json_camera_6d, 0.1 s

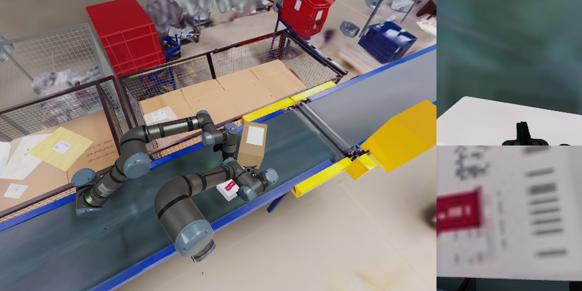R 152 264 1189, -29 40 87, 81 -38 45, 88. L 56 158 1242, -3 82 57, 67 -41 62, 0. Camera 1628, 0 -53 -85
{"right": {"position": [0.152, 0.264, 1.189], "rotation": [-0.509, -0.834, 0.213, 0.810, -0.381, 0.446], "gripper": 0.088}, "left": {"position": [0.056, 0.158, 1.242], "rotation": [-0.745, -0.403, 0.532, 0.666, -0.411, 0.622], "gripper": 0.000}}

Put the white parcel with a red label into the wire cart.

{"right": {"position": [0.141, 0.247, 1.182], "rotation": [-0.530, -0.824, 0.198, 0.795, -0.402, 0.454], "gripper": 0.088}, "left": {"position": [0.046, 0.148, 1.227], "rotation": [-0.757, -0.385, 0.528, 0.653, -0.427, 0.626], "gripper": 0.000}}
